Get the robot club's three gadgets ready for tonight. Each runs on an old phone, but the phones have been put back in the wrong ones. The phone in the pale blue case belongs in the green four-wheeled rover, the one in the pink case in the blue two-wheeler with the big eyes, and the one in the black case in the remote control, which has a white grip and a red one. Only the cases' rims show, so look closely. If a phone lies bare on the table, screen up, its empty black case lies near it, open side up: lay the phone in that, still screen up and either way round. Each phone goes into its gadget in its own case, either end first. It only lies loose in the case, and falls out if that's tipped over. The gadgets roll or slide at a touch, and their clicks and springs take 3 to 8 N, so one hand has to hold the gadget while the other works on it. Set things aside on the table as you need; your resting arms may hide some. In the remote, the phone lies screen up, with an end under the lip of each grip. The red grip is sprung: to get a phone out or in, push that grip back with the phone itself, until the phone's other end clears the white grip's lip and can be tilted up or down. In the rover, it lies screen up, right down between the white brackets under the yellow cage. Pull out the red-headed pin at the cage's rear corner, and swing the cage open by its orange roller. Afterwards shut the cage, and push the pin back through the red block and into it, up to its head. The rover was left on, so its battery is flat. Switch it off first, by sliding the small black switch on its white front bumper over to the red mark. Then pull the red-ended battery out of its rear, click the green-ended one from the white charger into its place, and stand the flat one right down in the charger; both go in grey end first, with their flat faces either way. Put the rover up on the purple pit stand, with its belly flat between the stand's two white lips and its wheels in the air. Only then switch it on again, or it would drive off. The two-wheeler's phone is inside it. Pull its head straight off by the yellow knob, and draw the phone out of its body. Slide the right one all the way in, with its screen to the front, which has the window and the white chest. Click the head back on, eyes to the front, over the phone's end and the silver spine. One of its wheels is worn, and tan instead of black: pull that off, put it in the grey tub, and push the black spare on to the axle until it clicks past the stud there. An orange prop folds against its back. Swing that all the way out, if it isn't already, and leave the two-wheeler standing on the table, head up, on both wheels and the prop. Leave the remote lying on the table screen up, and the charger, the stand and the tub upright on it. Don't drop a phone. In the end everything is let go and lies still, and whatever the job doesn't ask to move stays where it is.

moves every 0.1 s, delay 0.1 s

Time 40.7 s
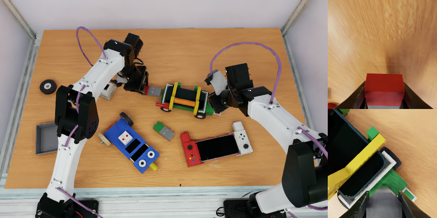C568 R544700346472587541584502555030 L482711360534594493522499597034

L494482501503503502490
R502500501 L489487499506505505490
L486485500510508507490
L483482502514509508490
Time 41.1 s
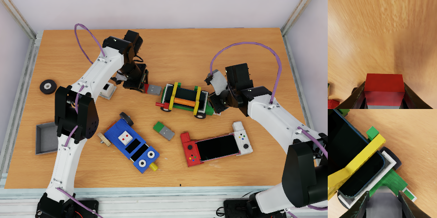C568 R544700346472587541584502554030 L481710359531595492526500596034

L484476507518511508490
L486473512521512507490
L487474514522512508490
L487478513522512508490
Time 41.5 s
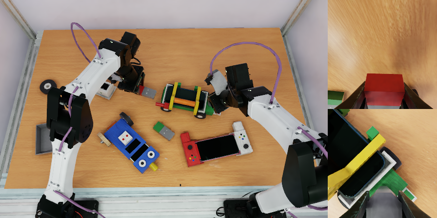C568 R545700346472587541584502554030 L476706358524597501538490592034

L487480513522512508490
L488479514522512508490
L488477516523512508490
L489476517523512508490
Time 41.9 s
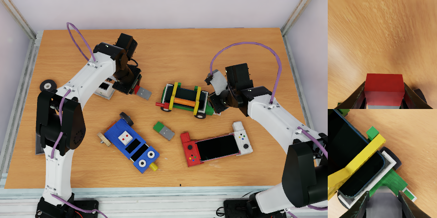C568 R545700346472587541584501554030 L471704358519598511549481585034

L489476516523512508490
L489476517523512508490
L489476517523512508490
L489475517523512508490
